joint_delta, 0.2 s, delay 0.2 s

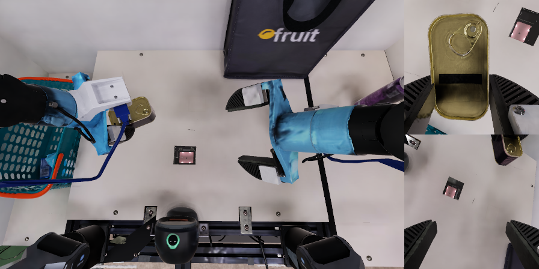R joints 14 71 -65 31 67 77, 243 -96 377, 22 54 -81, 88 25 41, 96. L joints -16 81 -67 -10 62 58, 302 169 317, 27 -24 -93, -92 -36 -17, 55. Camera 141 -25 731, 28 1 -96, 1 -100 -1

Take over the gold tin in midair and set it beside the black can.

R519545506551491602500 L371505484509488487460
